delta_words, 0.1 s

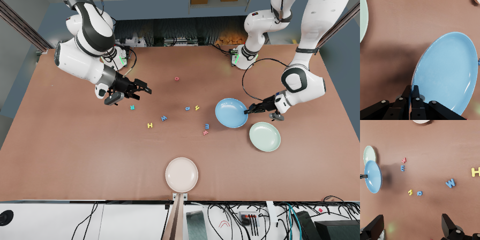R -192 619 358, 60 80 1, -80 60 -2, 89. L 393 809 341, -60 80 -2, -80 -60 -2, 6. Camera 935, -2 94 34, 100 3 0

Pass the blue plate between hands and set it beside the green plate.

R right 1 down 1 near 1 tipaway 0 L right 15 down 63 near 8 tipright 1 close 5
